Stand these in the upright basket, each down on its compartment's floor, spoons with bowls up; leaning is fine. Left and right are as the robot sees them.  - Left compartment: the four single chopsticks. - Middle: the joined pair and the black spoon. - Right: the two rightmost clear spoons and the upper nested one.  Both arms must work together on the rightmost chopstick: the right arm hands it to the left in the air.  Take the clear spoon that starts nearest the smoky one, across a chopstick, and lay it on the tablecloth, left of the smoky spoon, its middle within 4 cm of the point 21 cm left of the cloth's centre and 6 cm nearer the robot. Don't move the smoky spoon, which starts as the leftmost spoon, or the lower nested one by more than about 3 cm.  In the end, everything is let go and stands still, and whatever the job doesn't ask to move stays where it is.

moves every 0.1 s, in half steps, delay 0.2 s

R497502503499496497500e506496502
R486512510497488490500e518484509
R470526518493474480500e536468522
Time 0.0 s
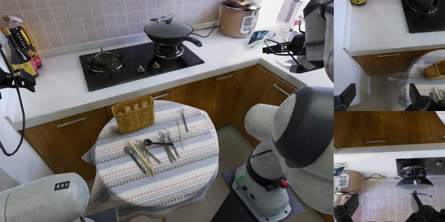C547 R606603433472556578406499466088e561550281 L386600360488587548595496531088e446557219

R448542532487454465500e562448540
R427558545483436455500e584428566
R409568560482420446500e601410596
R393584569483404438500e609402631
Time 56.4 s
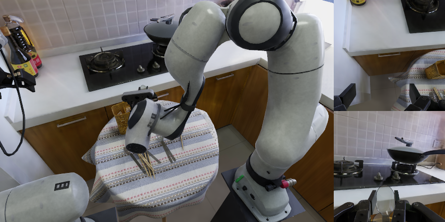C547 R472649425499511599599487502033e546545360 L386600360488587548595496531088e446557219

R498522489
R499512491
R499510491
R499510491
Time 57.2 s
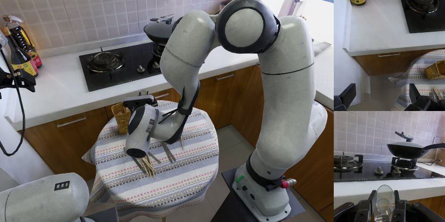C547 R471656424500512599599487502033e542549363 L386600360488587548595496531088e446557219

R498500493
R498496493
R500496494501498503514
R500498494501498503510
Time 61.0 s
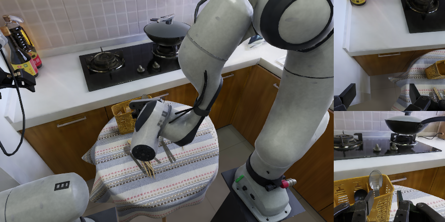C547 R481658405499541591600492505043e556536348 L386600360488587548595496531088e446557219

R567530474450500496483
R565534480452500497485
R562536483451500499500
R558540483449500498500
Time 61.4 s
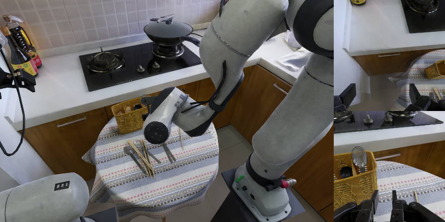C547 R491666400500564577600493506026e566531339 L386600360488587548595496531088e446557219

R555542484449500500500
R550542487449500500500
R547544490451500501500
R545544489450500503500
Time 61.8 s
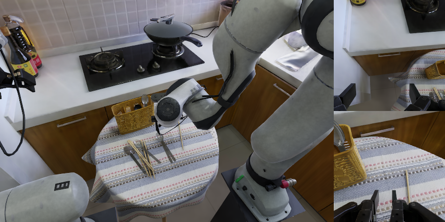C547 R500674397501582557600494507026e570529337 L386600360488587548595496531088e446557219

R543548488450500503500
R538548489452498503500
R531548490456498503500
R522542493462498505500
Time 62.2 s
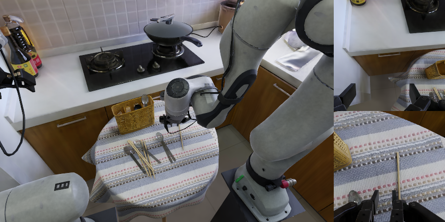C547 R509681395502594534600495507026e572529340 L386600360488587548595496531088e446557219

R508530496474498505500
R504524500479496505500
R503520499481498506500
R504518501483496506500
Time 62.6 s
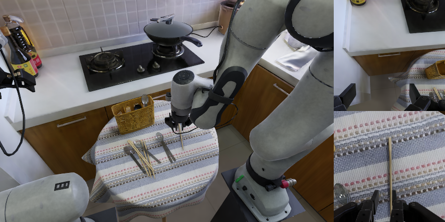C547 R514687393503599516600496507026e571530344 L386600360488587548595496531088e446557219

R503516503485498505500
R500514504488498504500
R499514502488498504500
R499514502485498505500
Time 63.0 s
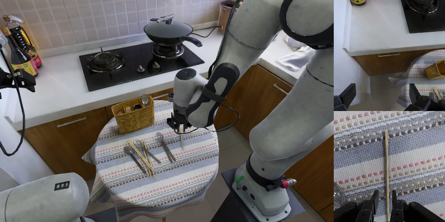C547 R516689392502600509600497507026e571531347 L386600360488587548595496531088e446557219

R497512503486496503500
R496508505490496503500
R492504505494498504500
R487502506495498502500
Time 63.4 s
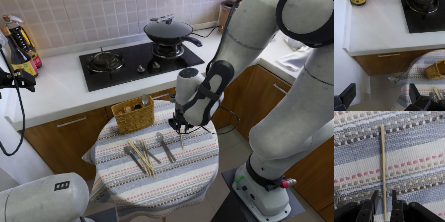C547 R518692391502600503600498507026e570531349 L386600360488587548595496531088e446557219

R485500507
R485498507
R484498509
R484498509
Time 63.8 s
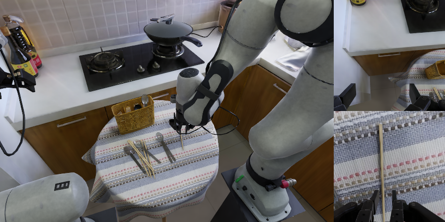C547 R519692391502600502600498507026e570531349 L386600360488587548595496531088e446557219

R484498509
R484498509
R484498509
R486498510
R489500507
R494502504
R497502501
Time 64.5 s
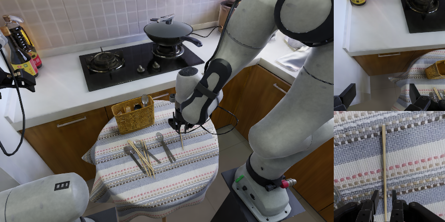C547 R517692392501600501600499508026e570532350 L386600360488587548595496531088e446557219

hold
hold
hold
R497514501
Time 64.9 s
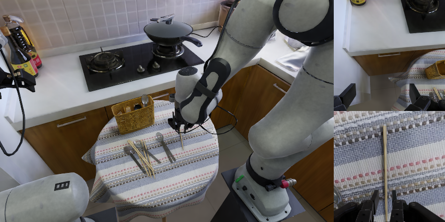C547 R517692392501600500600499508026e570532351 L386600360488587548595496531088e446557219

R497526501
R497530501
R497532503
R495530502
R493528502
R491524501
